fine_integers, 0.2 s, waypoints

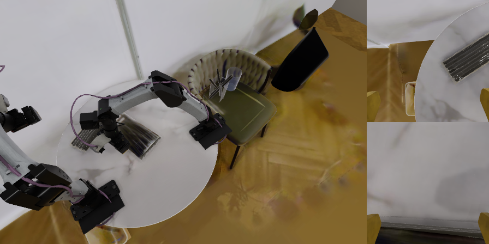R 154 132 63, -10 24 -97, 94 33 -2, 92. L 274 355 300, 45 1 -89, 1 -100 -1, 94. Camera -321 77 877, 41 -30 -86, -58 -81 0
15445,13159,6296,-16857,-23767,-1977,9207,27423,35541,30046,-30465,-204,-7242,9440

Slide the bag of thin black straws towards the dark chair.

15419,13203,2365,-17064,-23865,-2025,9254,27428,35542,30057,-30465,-208,-7249,9440
